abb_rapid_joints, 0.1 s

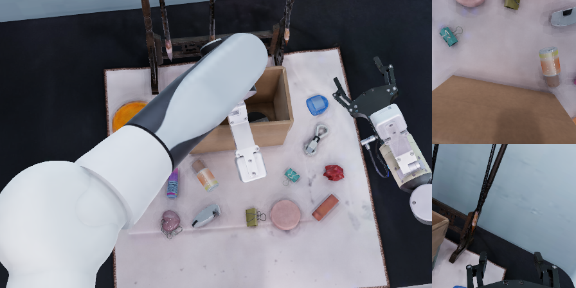R joints 13 34 -25 -81 14 -8 -2, 604 -225 147, 95 31 -3, 30 -88 38, 69. L joints -89 -6 121 -35 4 -28 -56, 588 18 86, 24 1 -97, -26 96 -6, 36. Camera 170 48 999, 35 -1 -94, -4 -100 0
T_ROB_R: MoveAbsJ [12.9,34.5,-24.6,-81.0,13.7,-8.1,-2.2], vmax, fine, tool0;
T_ROB_R: g_MoveTo 69.4;
T_ROB_L: MoveAbsJ [-89.1,-6.0,121.3,-34.6,4.2,-28.0,-55.9], vmax, fine, tool0;
T_ROB_L: g_MoveTo 35.9;

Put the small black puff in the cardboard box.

T_ROB_L: MoveAbsJ [-86.5,-7.3,122.2,-31.7,5.2,-28.0,-54.2], vmax, fine, tool0;
T_ROB_L: g_MoveTo 0.0;
